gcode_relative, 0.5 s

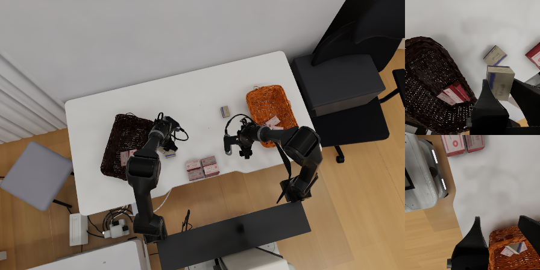R 233 -153 131, 3 -1 -100, 98 -18 3, 62. L 329 188 128, -3 12 -99, -79 -61 -5, 37. Camera -56 113 1428, 28 -8 -96, -26 -97 0

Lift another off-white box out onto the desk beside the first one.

T1 G91 G1 X34.0 Y-135.1 Z-9.7 A0.9 B-0.9 C-7.3 S63.2
T2 G91 G1 X-16.8 Y-75.7 Z-46.0 A0.8 B-4.7 C-7.4 S0.0
